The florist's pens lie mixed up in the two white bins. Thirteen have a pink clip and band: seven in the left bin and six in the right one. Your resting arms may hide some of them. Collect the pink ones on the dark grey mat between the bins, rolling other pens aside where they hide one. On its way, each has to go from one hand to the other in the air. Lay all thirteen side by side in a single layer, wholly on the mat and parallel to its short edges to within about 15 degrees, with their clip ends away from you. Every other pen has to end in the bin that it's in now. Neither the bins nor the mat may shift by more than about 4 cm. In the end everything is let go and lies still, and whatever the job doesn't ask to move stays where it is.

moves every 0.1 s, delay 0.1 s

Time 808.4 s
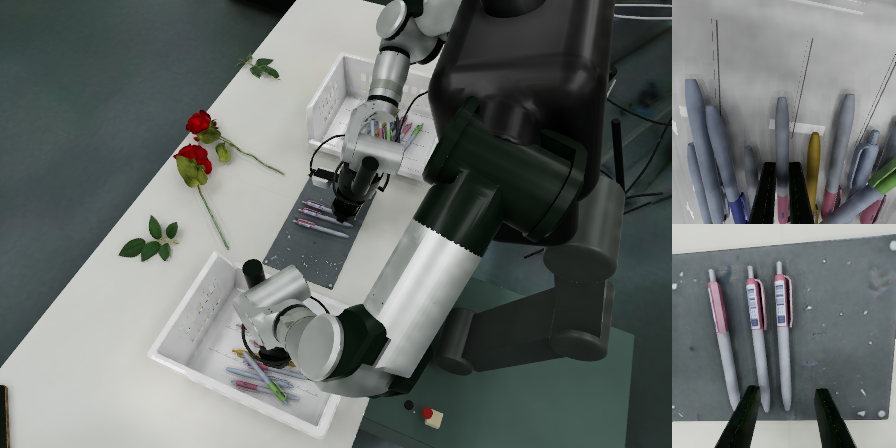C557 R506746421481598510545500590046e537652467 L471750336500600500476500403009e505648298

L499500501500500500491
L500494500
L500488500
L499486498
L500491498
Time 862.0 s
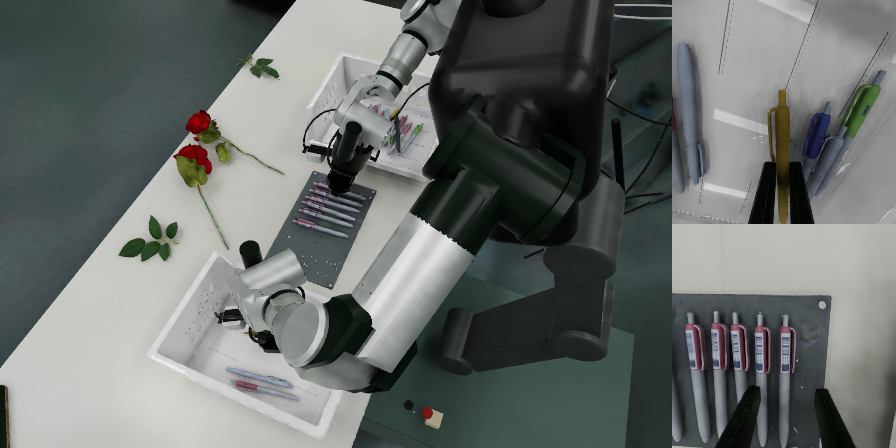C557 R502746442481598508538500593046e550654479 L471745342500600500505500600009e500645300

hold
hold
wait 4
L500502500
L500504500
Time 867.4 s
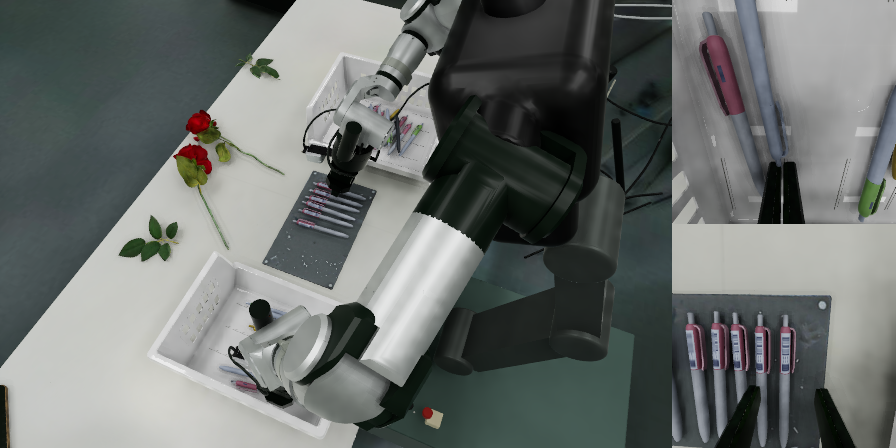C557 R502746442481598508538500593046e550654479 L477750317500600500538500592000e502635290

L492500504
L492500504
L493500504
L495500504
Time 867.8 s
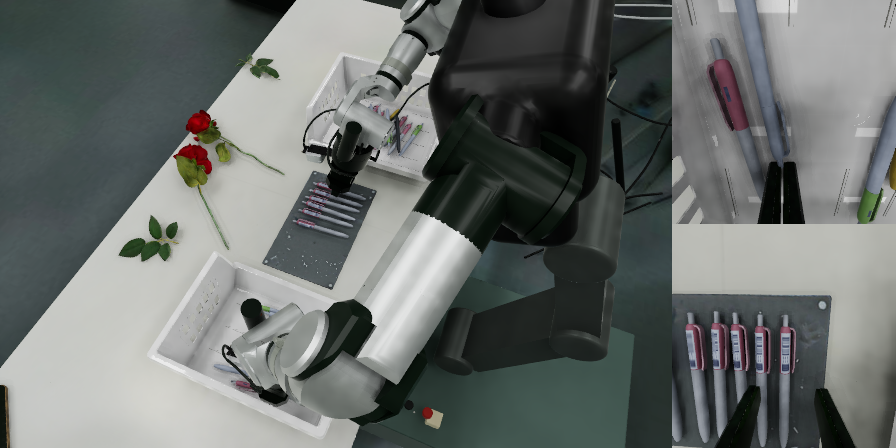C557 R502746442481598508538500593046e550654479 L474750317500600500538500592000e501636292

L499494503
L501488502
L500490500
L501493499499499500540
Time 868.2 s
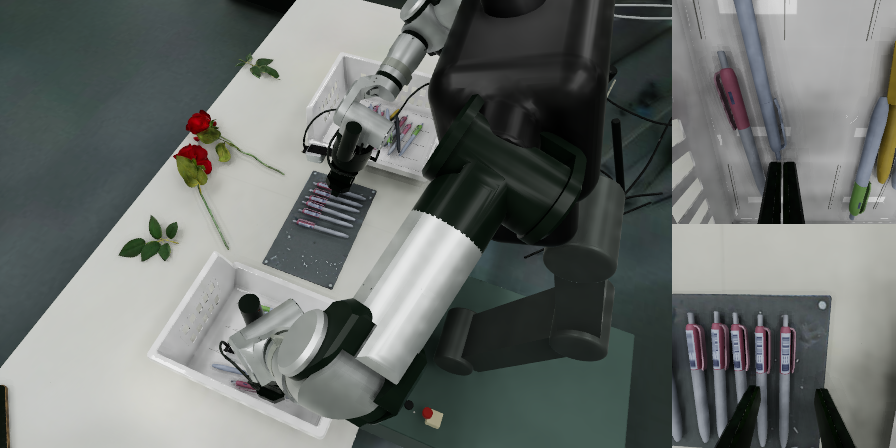C557 R502746442481598508538500593046e550654479 L474747318500600500538500592000e501634291

L501494499499499500540
L500496500500500500540
L500499500500500500537
L500500500500500500524
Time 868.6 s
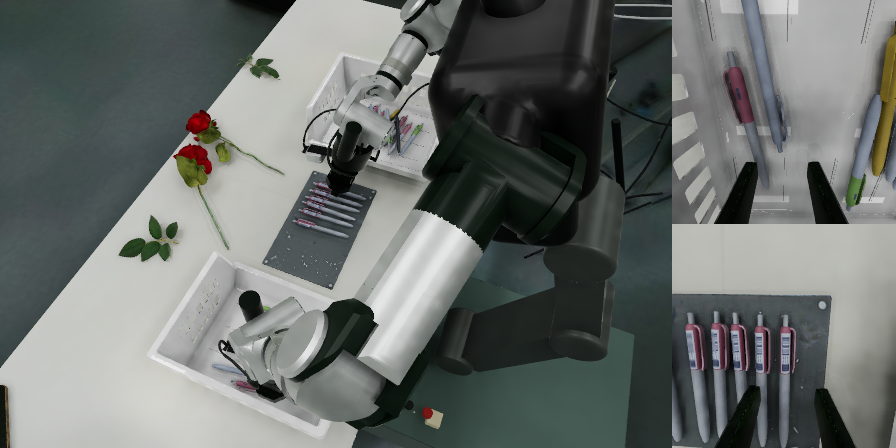C557 R502746442481598508538500593046e550654479 L474745318500600500538500593051e501633290

L500500500500500500510
hold
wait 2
L502502502500496500500e502503500
L506505504500488500500e507508499
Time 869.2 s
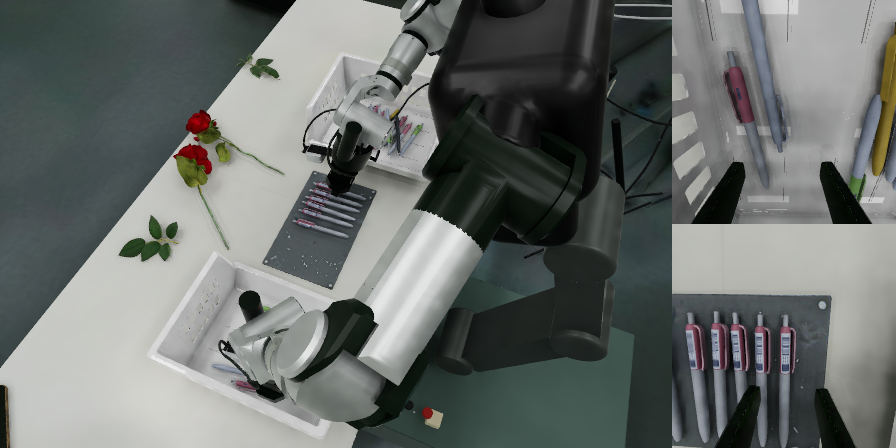C557 R502746442481598508538500593046e550654479 L474745318500600500536500593067e501633290

L509506505500487500500e508509499
L506504503501494499500e505505499
L502501501
hold
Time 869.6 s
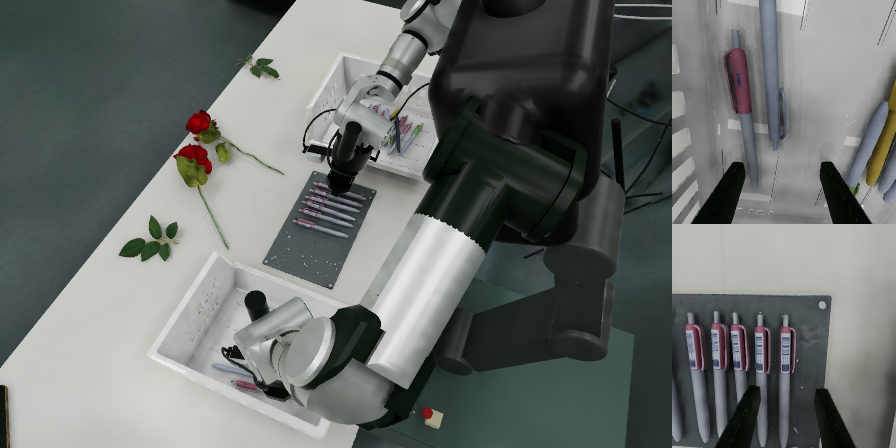C557 R502746442481598508538500593046e550654479 L476747319500600500524500597067e503635290

hold
hold
L500500501500500500509
L500500501500500500509
L500500501500500500505
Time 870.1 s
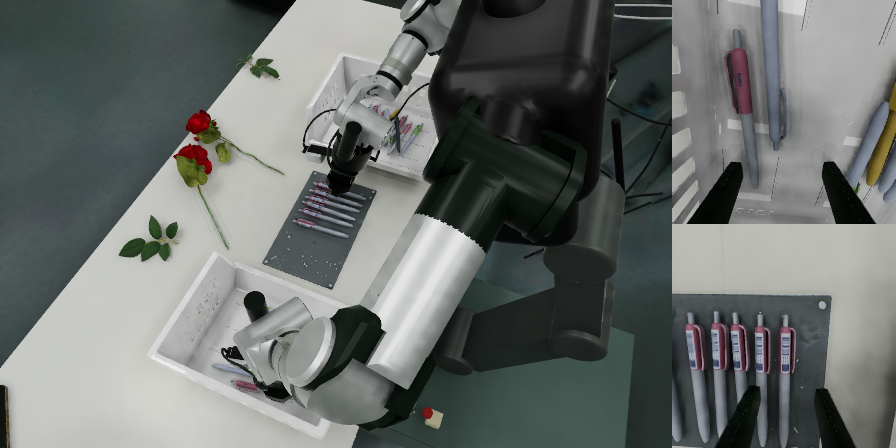C557 R502746442481598508538500593046e550654479 L476747319500600500524500597074e503635290

hold
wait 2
L500503500
L500506500
L500507500
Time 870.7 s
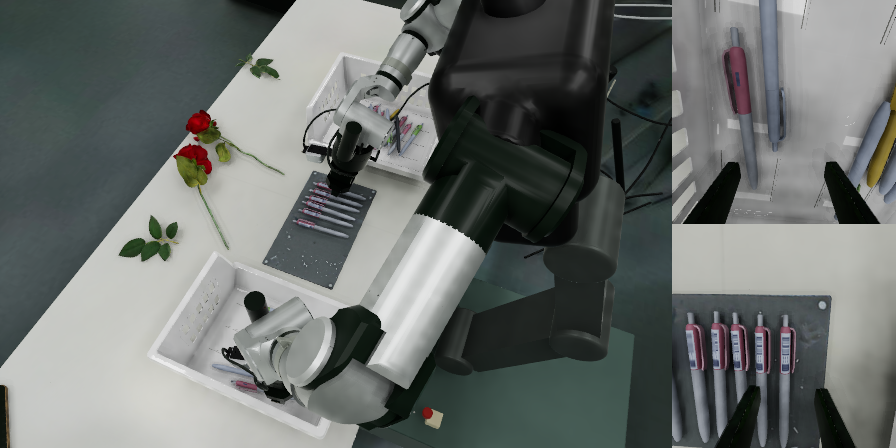C557 R502746442481598508538500593046e550654479 L476748319500600500524500597076e503636290

L500507500
L499506500
L499504500
L500502500500500500460
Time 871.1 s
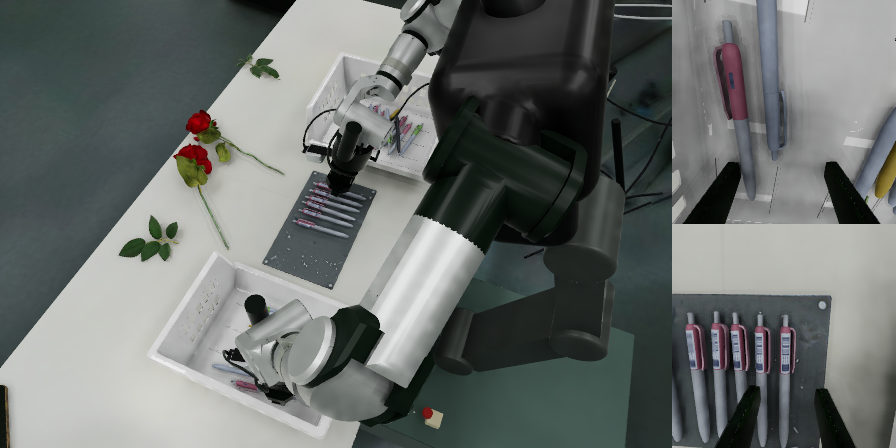C557 R502746442481598508538500593046e550654479 L476750319500600500524500597076e504638291

L500501500500500500460
L500500500500500500460
L500500500500500500460
L500500500500500500470
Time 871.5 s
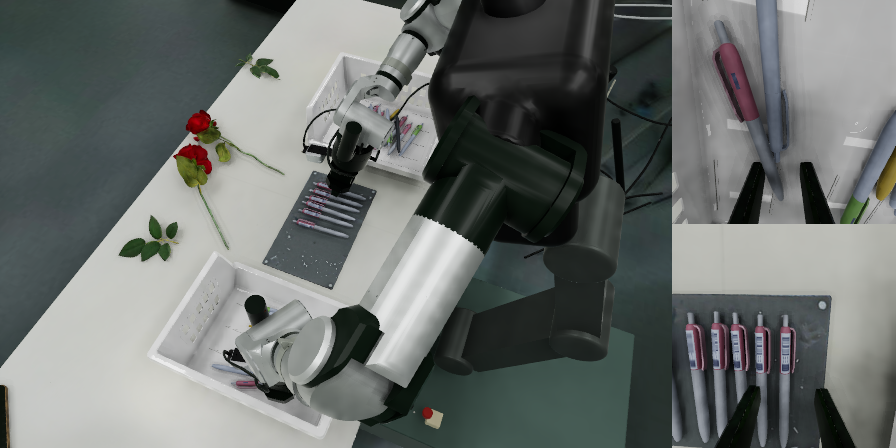C557 R502746442481598508538500593046e550654479 L476750319500600500524500597021e504638291

L499500500500500500488
L499500500500500500491
L500500500500500501491
L501500500500500500491
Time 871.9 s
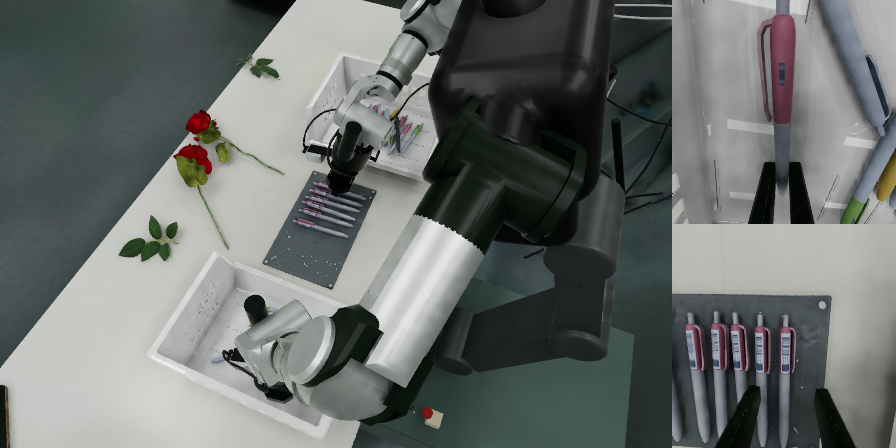C557 R502746442481598508538500593046e550654479 L475750319500600500524500597009e503638291

L501494499
L500488498
L499485500
L499491500
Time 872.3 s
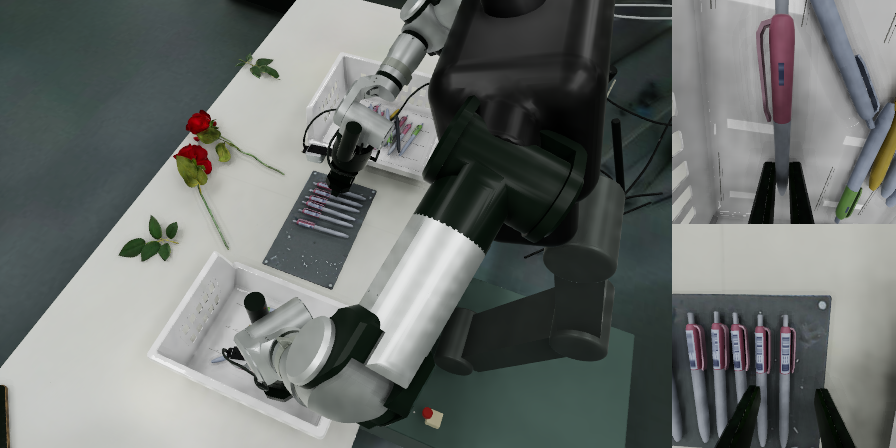C557 R502746442481598508538500593046e550654479 L476747319501600500524500597009e503636290

L500497499
hold
hold
hold
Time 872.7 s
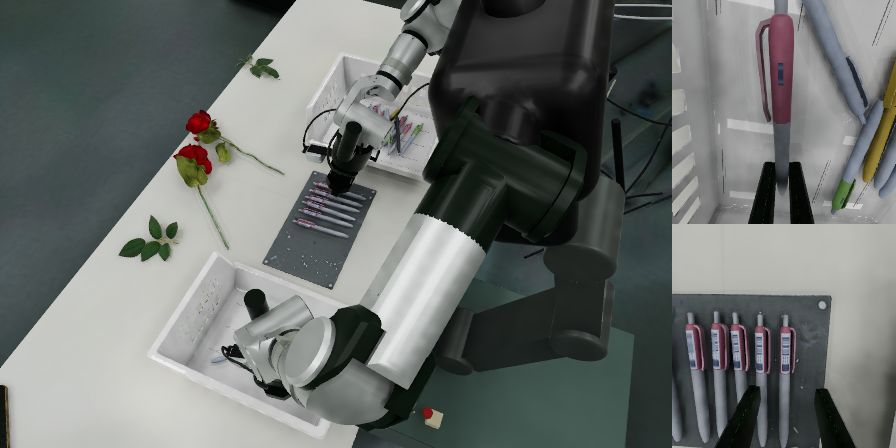C557 R502746442481598508538500593046e550654479 L476746319501600500524500597009e503635289

hold
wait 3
R501497493496500500500e503500502
R500489475485501500500e510499508
R497473456471501503500e519498515
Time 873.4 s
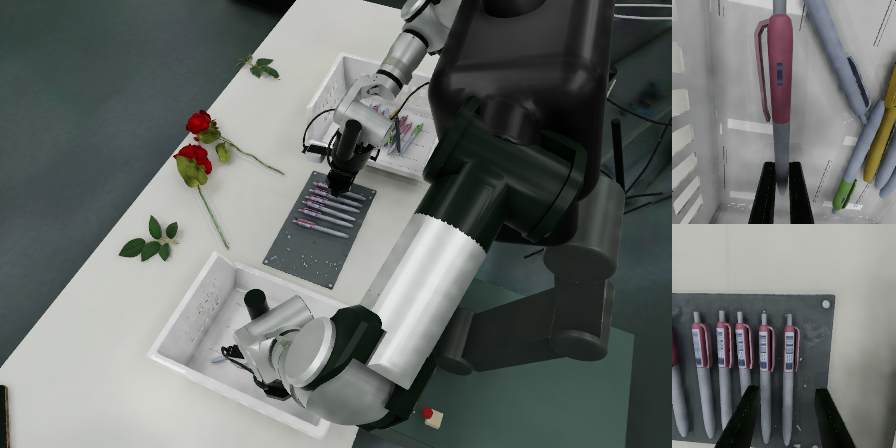C557 R502745439481598502538505592046e552654480 L476746319500600500524500597009e503635289

R489451449463502508500e527496521
R481430455462503513500e531494522
R474415467464504517500e532492521
R475412482469504519500e530490519
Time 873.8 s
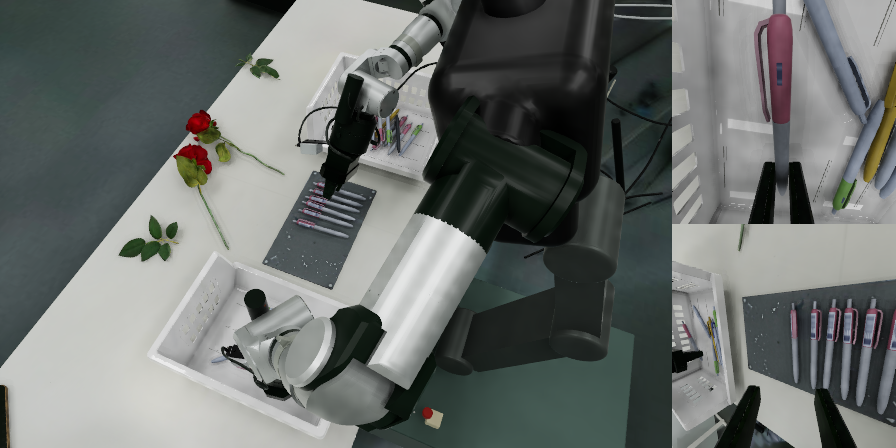C557 R497726420470586459535550579046e560652487 L476746319500600500524500597009e503635289

R480424494478504517500e524491515
R489452499487503510500e515494509
R497481500495501504500e506497503
R501497500
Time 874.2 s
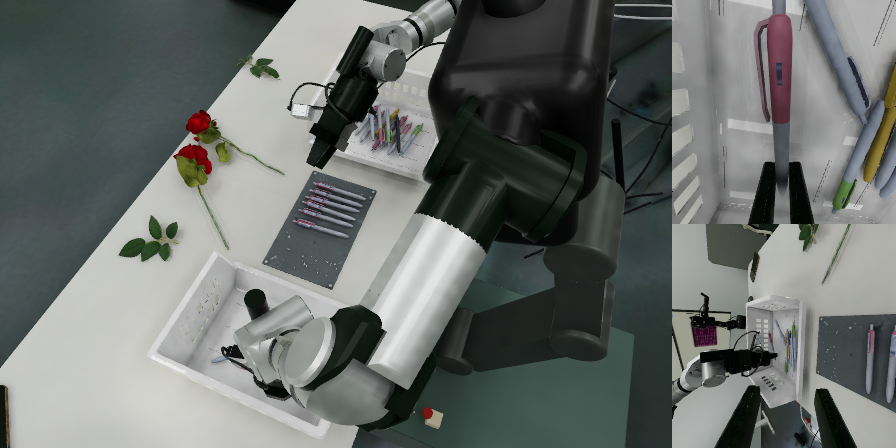C557 R488695415451558435523581555046e570649493 L476746319500600500524500597009e503635289

hold
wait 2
L501500508502500499491e500502501
L504497532507500497491e498506505
L509492564514500493491e496512511
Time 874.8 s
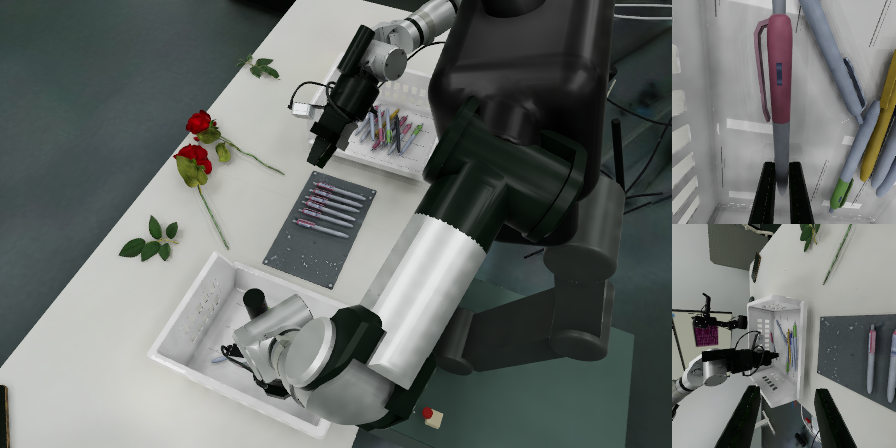C557 R488695415450558435523581554046e570649493 L476746322502600502523498597009e503635290

L513483593521501490491e493516517
L517470610526503488491e492518522
L523455618529505486491e492519525
L526440617531507486491e492519527
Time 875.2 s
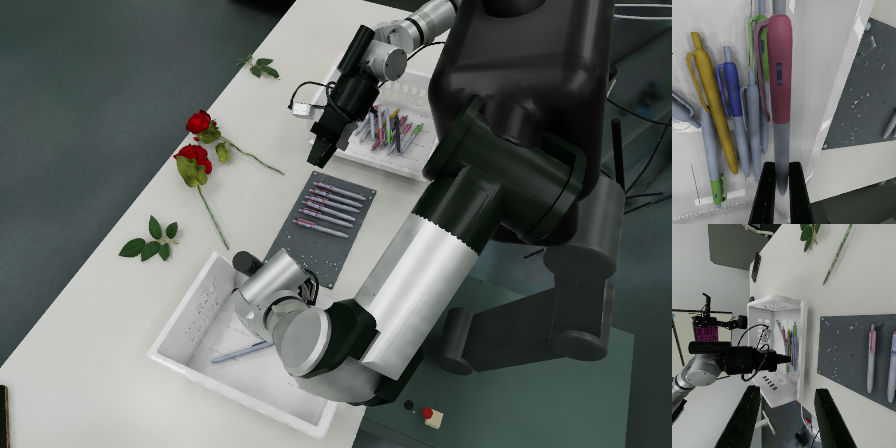C557 R489695415450558435523581554046e570649493 L483739354516595527523470593009e501641295

L528429608532509487491e492517528
L528425592530510488491e493514527
L526428571526510490491e494512525
L521441550521508493491e496508519
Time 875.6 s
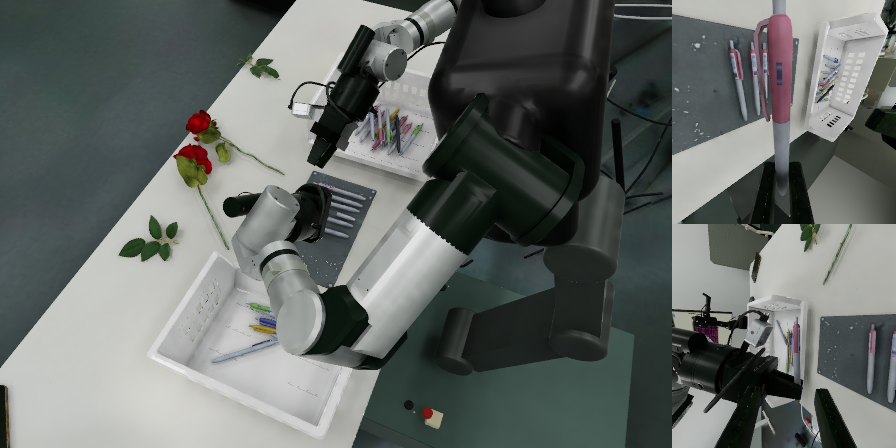C557 R488695415450558435523581554046e570649493 L496707401541565564521425563009e498648307

L512463529513505496491e497505512
L505485511505502498491e498502506
L501496504
hold
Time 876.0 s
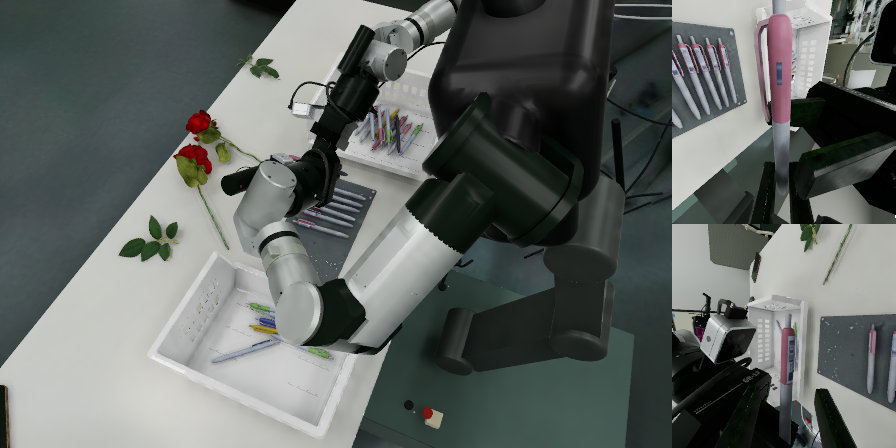C557 R488695415450558435523581554046e570649493 L501695411549552570520415550009e497650311

hold
hold
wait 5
R499500500500500500467
R499500499500500500467
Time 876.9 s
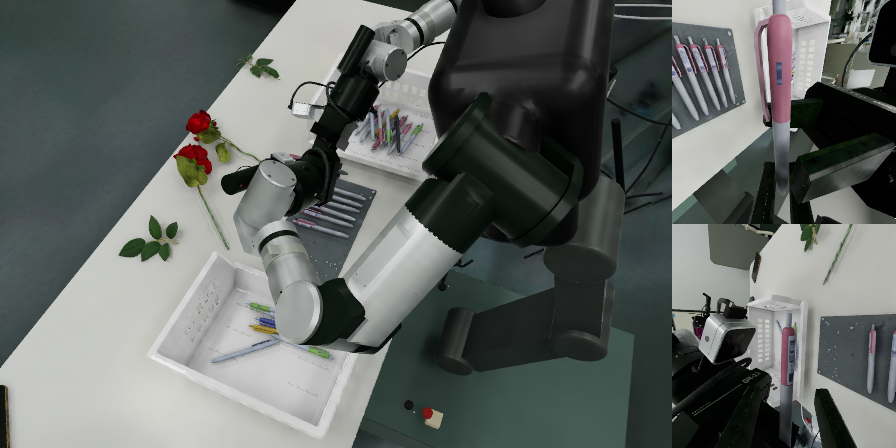C557 R488695415450558435523581554040e570649493 L501694412549552570520415549009e497650312

R499500499500500500468
R499500500500500500484
R499500500500500500491
R500500500500500500492
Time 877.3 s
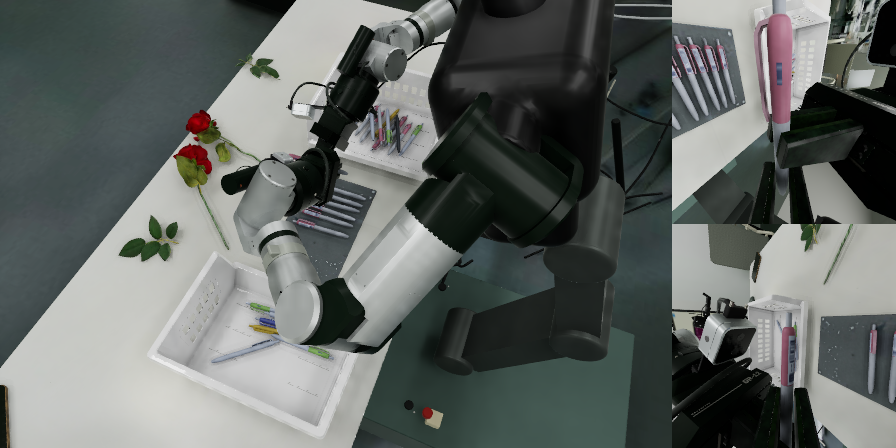C557 R488695415450558435523581554010e570649493 L501694412549552570520415549010e497650312

R500500500500500500492
L500500499500501500537
L500500499500501500537
L499498497500500500527
L498496495500500500507
L497495493
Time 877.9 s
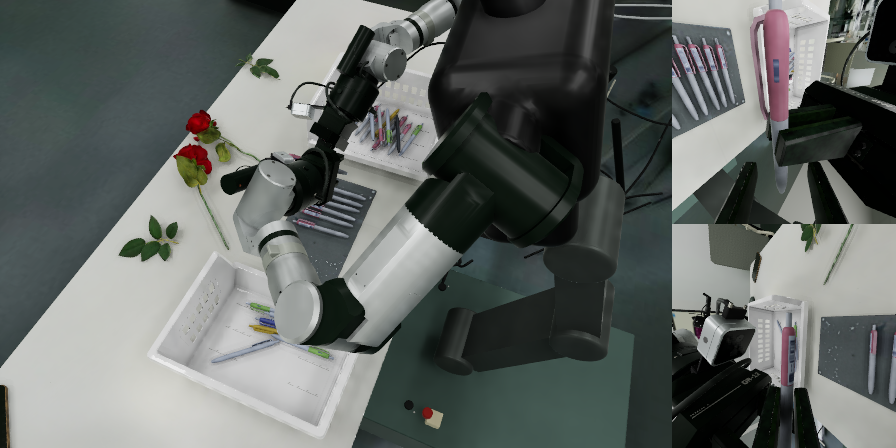C557 R488695415450558435523581554010e570649493 L501694411549552570520415549044e497650311

L497496493
L497496494
L498497495
L498497495
